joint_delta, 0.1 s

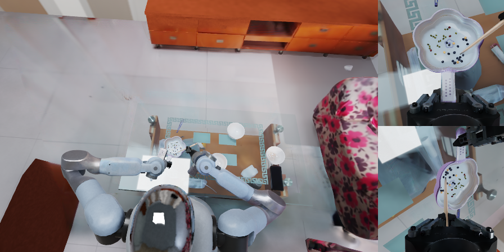R joints -34 48 -26 123 -68 -2 -63, 431 -26 94, 56 34 -76, 26 80 55, 5. L joints -1 -43 69 -124 -118 17 -68, 348 92 24, 33 -10 -94, -29 -96 0, 28. Camera 46 -43 1226, 43 1 -90, 8 -100 2

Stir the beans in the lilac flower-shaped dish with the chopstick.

R522496520461527529519495 L500500500500500500500472
